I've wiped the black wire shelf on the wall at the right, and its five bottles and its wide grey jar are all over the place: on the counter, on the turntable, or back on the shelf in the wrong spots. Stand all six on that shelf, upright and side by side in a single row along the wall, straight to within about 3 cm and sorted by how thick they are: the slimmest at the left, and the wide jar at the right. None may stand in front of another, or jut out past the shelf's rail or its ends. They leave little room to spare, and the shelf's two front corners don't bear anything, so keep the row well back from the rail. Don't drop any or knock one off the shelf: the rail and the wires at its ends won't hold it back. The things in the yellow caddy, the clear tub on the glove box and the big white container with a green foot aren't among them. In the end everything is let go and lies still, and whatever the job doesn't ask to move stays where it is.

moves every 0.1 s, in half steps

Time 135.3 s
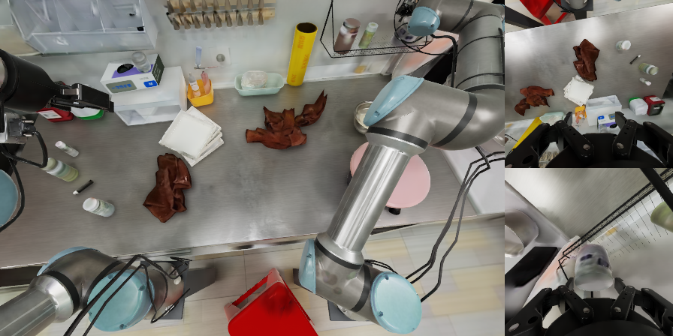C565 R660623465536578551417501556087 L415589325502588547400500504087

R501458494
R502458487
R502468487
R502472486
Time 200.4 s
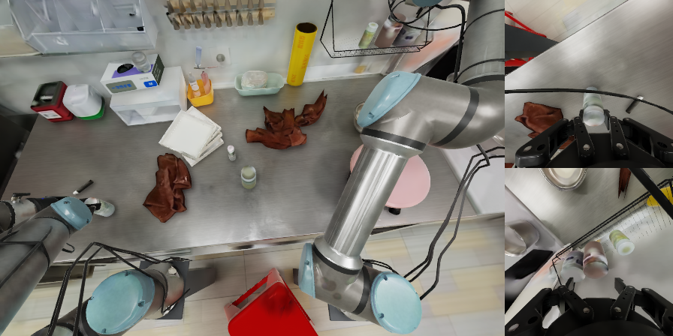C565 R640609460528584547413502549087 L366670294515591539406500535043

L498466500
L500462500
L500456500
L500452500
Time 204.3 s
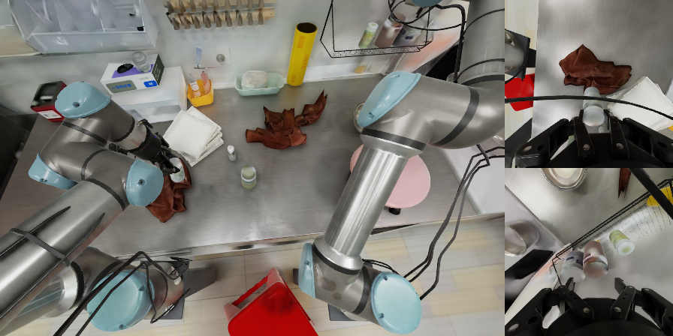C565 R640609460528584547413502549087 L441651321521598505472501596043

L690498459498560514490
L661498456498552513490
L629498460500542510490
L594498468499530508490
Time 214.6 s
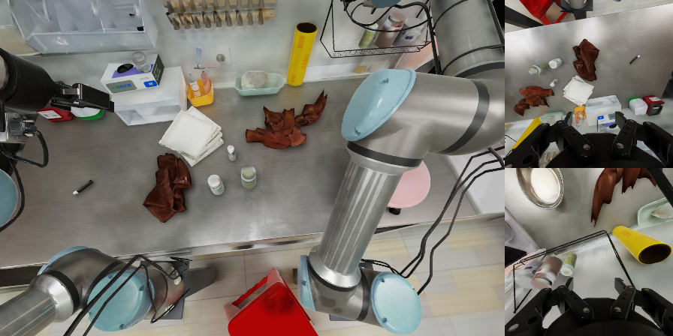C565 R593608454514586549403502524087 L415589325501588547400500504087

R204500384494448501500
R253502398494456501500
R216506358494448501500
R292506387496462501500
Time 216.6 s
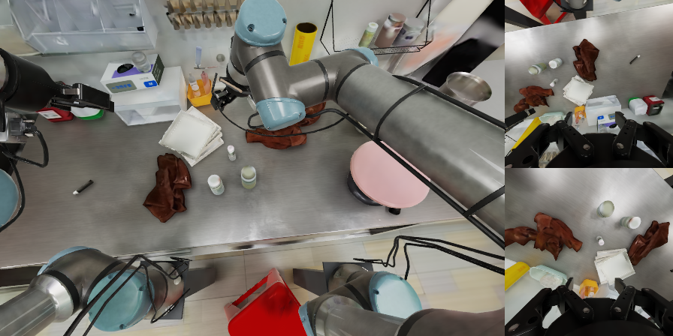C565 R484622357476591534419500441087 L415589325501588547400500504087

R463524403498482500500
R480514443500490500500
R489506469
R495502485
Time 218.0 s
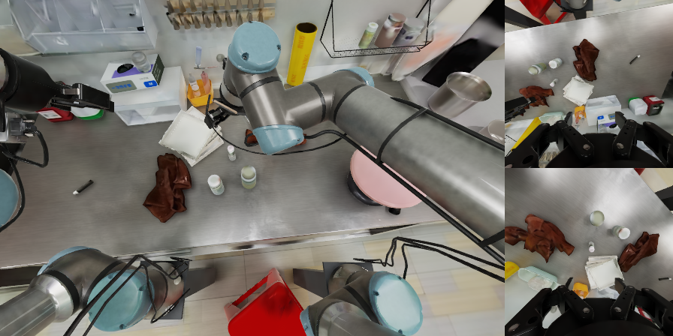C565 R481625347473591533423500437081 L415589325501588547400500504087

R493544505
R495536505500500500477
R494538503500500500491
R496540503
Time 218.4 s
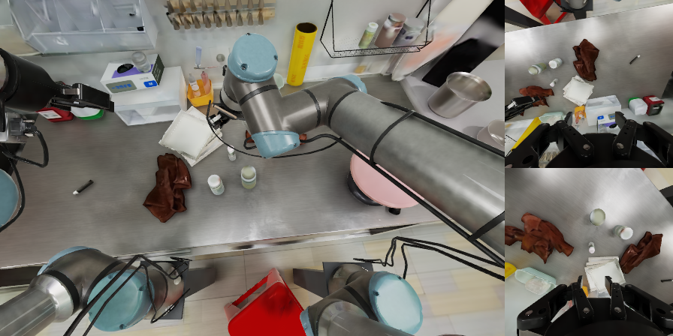C565 R480630348473590533423501437051 L415589325501588547400500504087

R496546503
R497548505
R497550505
R497552505
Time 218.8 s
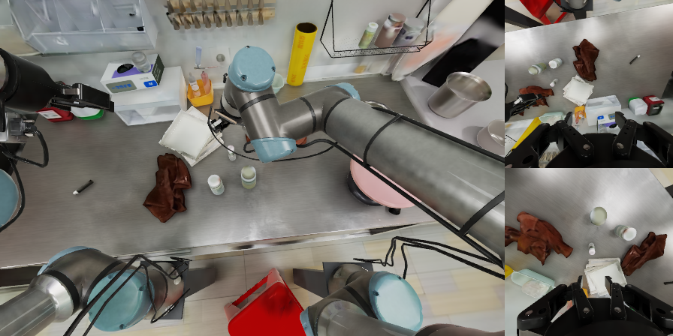C565 R480635348473590533423501436051 L415589325501588547400500504087

R496552503
R496552503
R496552503
R496552503
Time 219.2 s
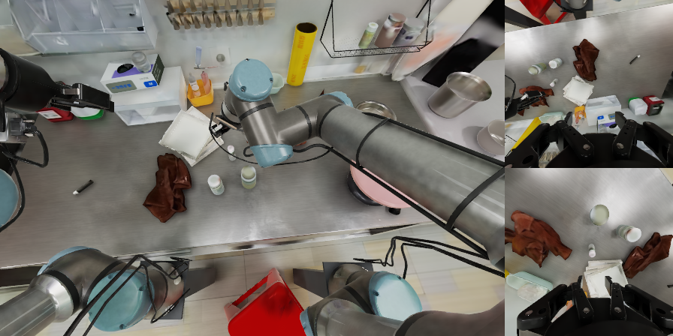C565 R479641349473590533423501436051 L415589325501588547400500504087

R496550503
R498550502
R498550500
R498552500
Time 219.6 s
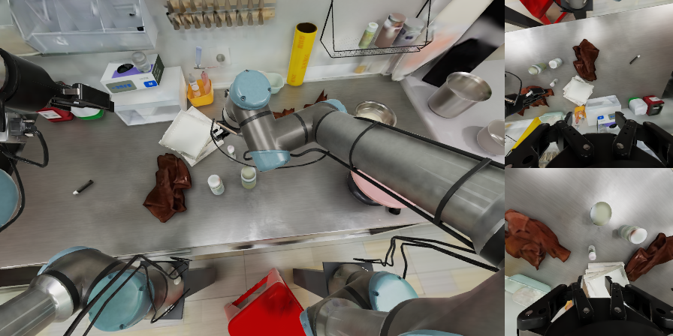C565 R479647349473590533423501436051 L415589325501588547400500504087

R498552500
R498552500
R498552500
R498550502
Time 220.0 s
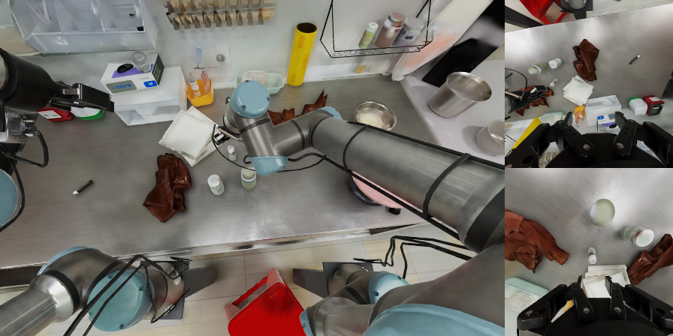C565 R479653349473590533423501436051 L415589325501588547400500504087

R498550500
R500550500
R500552500
R500552500
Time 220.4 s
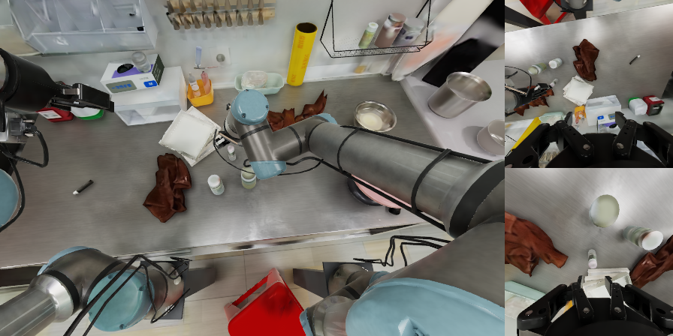C565 R479658349473590533423501436051 L415589325501588547400500504087

R500552500
R500552500
R500552500
R500550500
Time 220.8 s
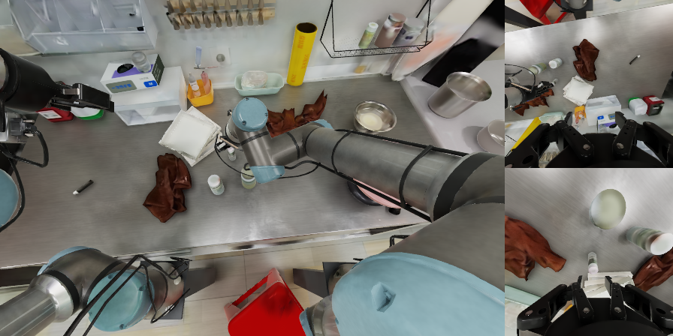C565 R479664349473590533423501436051 L415589325501588547400500504087

R500550500
R500550500
R500544500
R500538500498500500495
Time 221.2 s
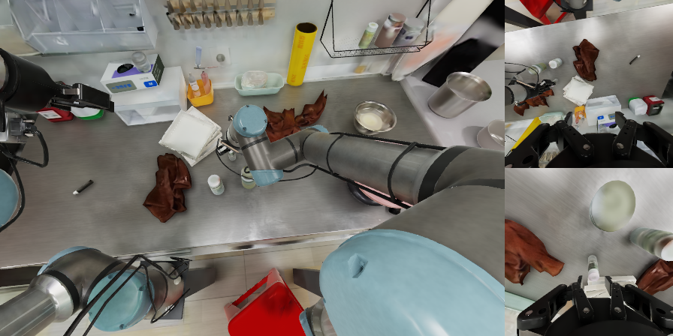C565 R479670349473590533423501436051 L415589325501588547400500504087

R500530500498500500495
R500524500498500500490
R500518500498500500490
R500514500498500500489
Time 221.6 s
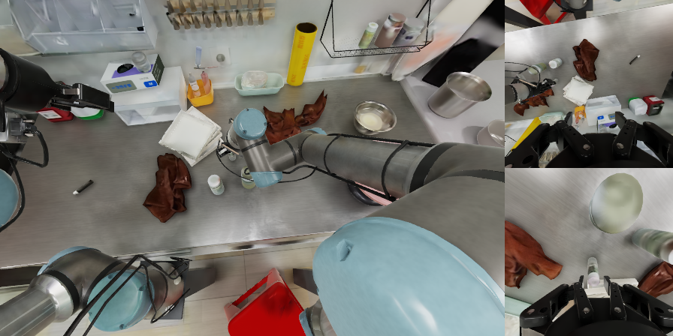C565 R479673349473591533423500436044 L415589325501588547400500504087

R500510500500500500490
R500508500500500500460
R500506500500500500460
R500504500500500500463
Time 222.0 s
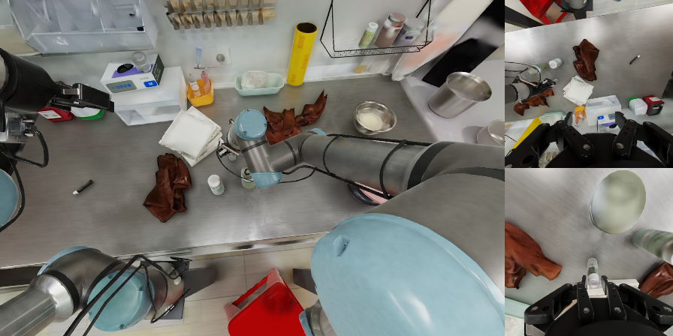C565 R479674349473591533423500436031 L415589325501588547400500504087

R500502500500500500464
R500502500500500500475
R502502500500500500475
R502502500500500500475
hold
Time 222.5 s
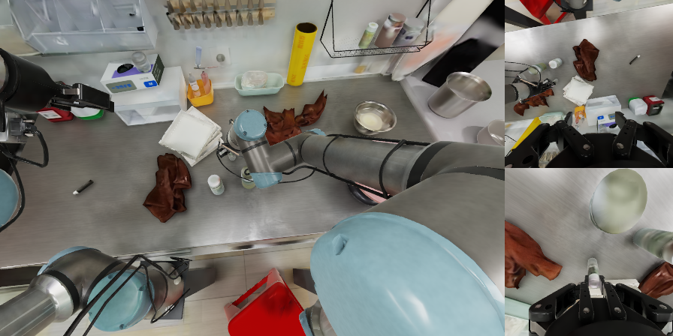C565 R478674349473590533423500436025 L415589325501588547400500504087

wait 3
R502490500
R502478500
R502478500
R502466498
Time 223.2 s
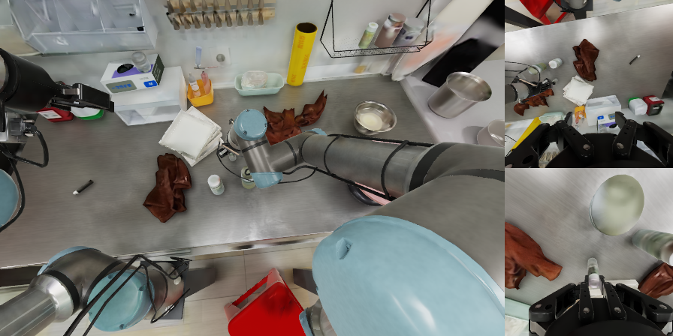C565 R479673349473591532423500436025 L415589325501588547400500504087

R504458497
R504460497
R510460490
R516462485
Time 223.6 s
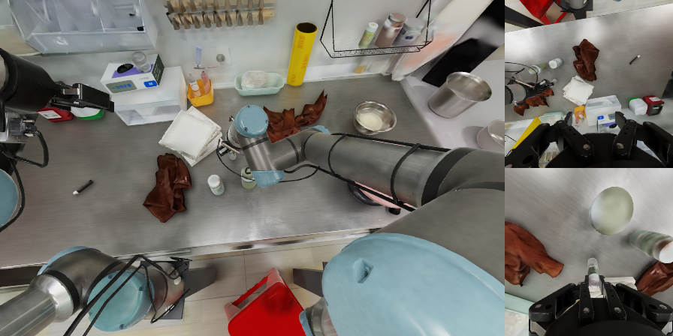C565 R479669348473591533423500436025 L415589325501588547400500504087

R517466481
R515476483
R510482488
R505488493
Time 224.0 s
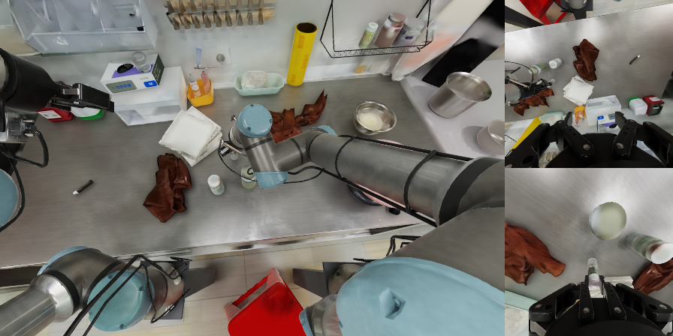C565 R481666346473591533423500436025 L415589325501588547400500504087

R502492498
R502494498
R500494500
R500496500
hold
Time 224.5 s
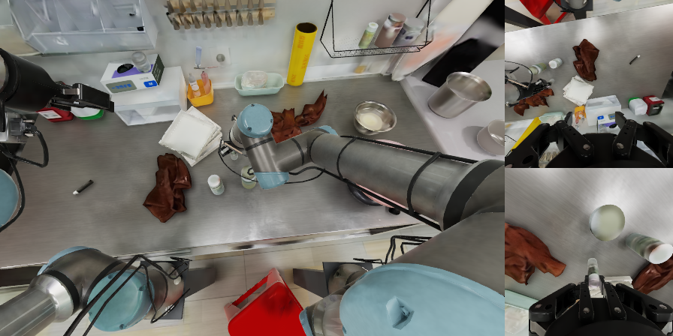C565 R481665346473591533423500436025 L415589325501588547400500504087

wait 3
R502496512
R511488541498504500490
R525472585498506498490
R546452638498512498490
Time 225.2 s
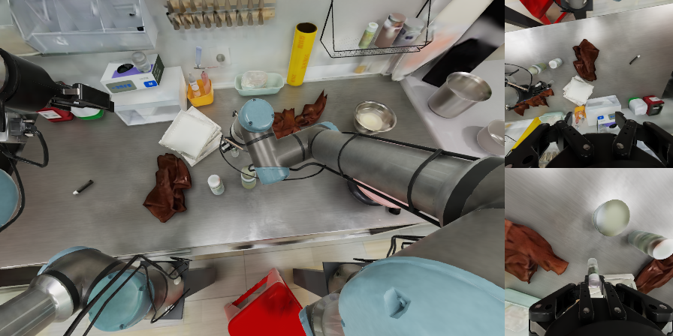C565 R483663350474591533422500437025 L415589325501588547400500504087

R573432688498516498490
R607412733498520498490
R592426691500516498490
R622412713500520498490
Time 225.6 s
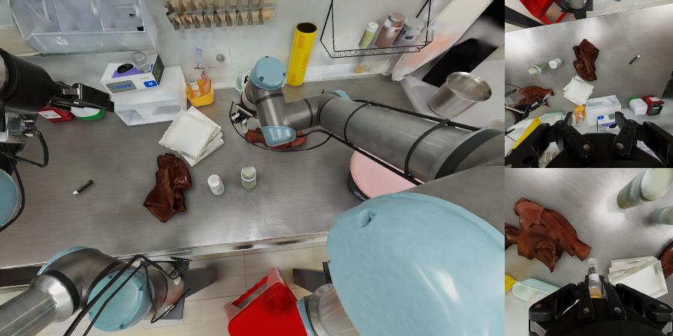C565 R493654374477591534418500443025 L415589325501588547400500504087

R656398727498522498490
R633418682498518500490
R670400700498520500490
R632426644498516500490
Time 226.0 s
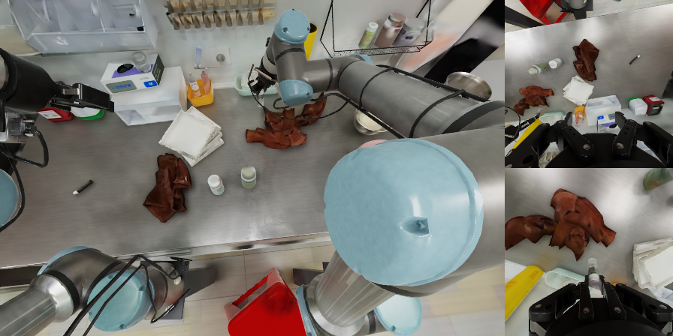C565 R510643398480591535413500450025 L415589325501588547400500504087

R674408663500518500490
R714392672498522500490
R680410638500518500490
R715398640498520498490
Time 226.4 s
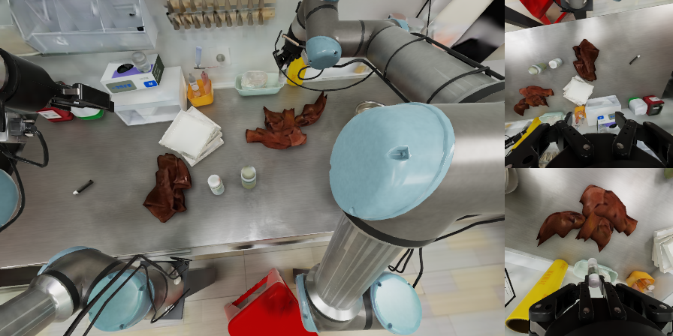C565 R531632417482592536410500457025 L415589325501588547400500504087

R661426596500516498490
R691414597498518498490
R712406592498520500490
R672424570498516500490
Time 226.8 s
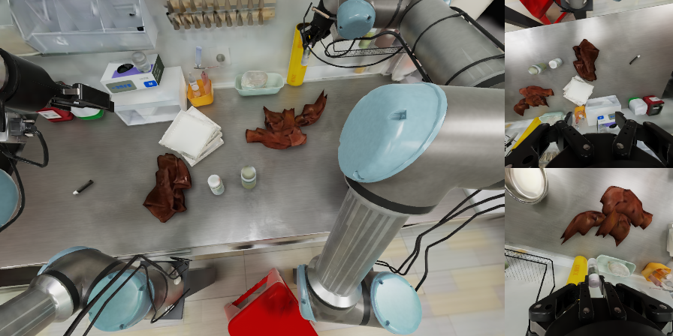C565 R554621430486592537407500464025 L415589325501588547400500504087

R683422564500516500490
R677426551500514500490
R663434541500514500490
R633446530500510500490
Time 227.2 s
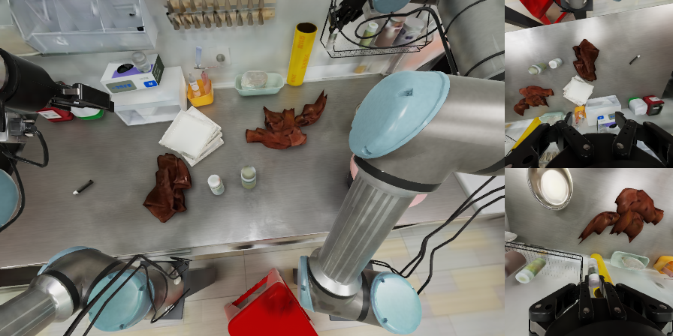C565 R575612436488592538405500470025 L415589325501588547400500504087

R590466519500508500490
R555480511
R527492505
R513498504
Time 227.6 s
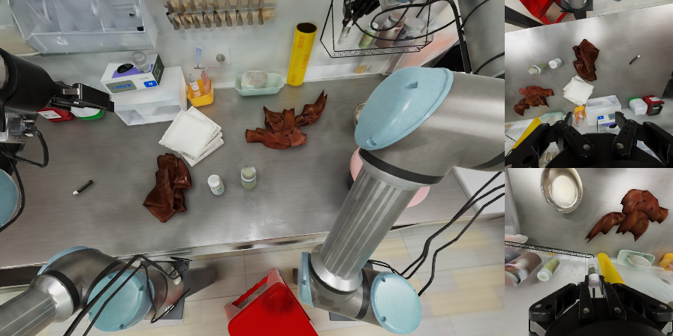C565 R584608438489592538404500473025 L415589325501588547400500504087

R506500501
hold
hold
hold
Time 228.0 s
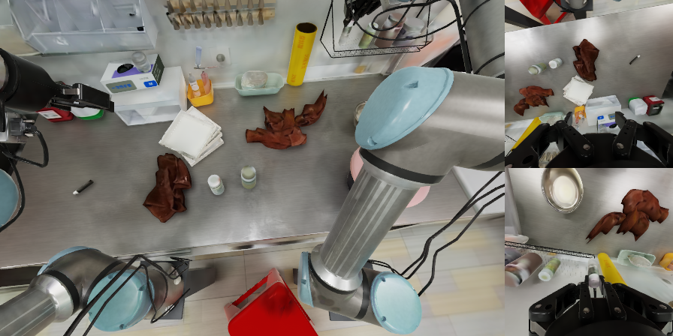C565 R584608438489592538404500473025 L415589325501588547400500504087

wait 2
R500504512
R502506524
R504510534
R503512540
R503512544
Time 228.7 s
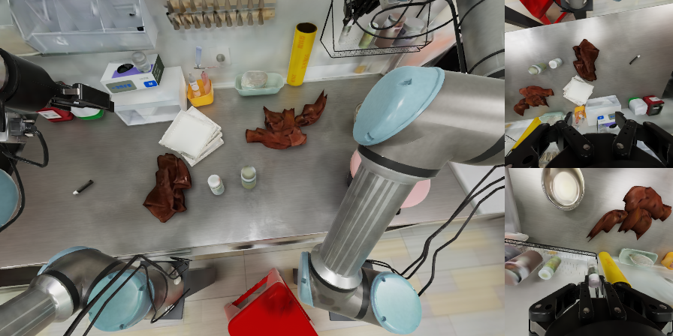C565 R585610442489592538404500473025 L415589325501588547400500504087

R504514546
R503512544
R503516542
R503520540
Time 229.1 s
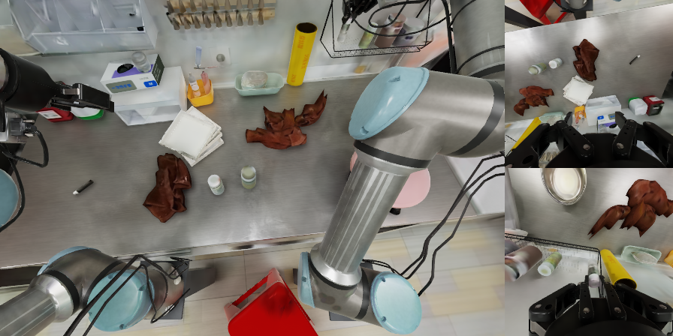C565 R586611447489592538404500473025 L415589325501588547400500504087

R503524540
R503526540
R503526540
R502532534
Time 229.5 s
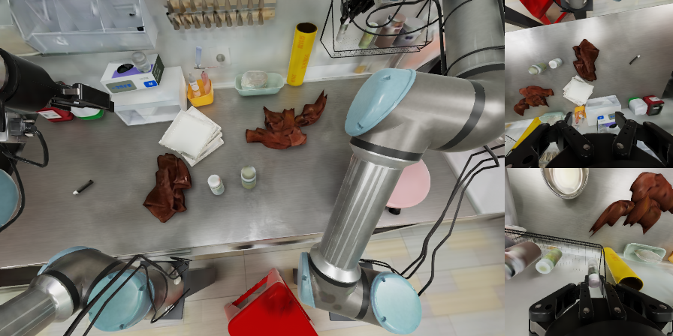C565 R586614452489592538404500473025 L415589325501588547400500504087

R501536528
R500542522
R501540520
R500536514
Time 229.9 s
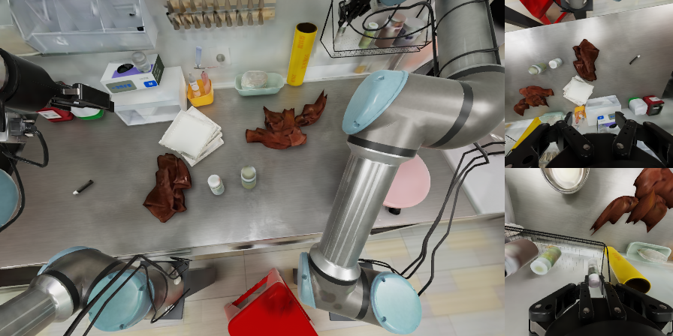C565 R587619455489592538404500473025 L415589325501588547400500504087

R499532508
R499528504
R498526500
R498520500
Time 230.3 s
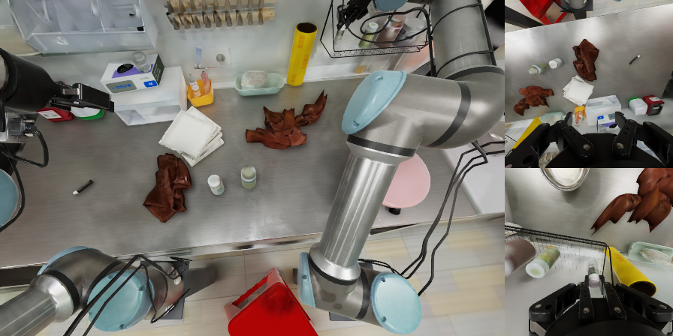C565 R587622456489592538404500473025 L415589325501588547400500504087

R498516500
R498512500
R498508500
R498506498498500500514
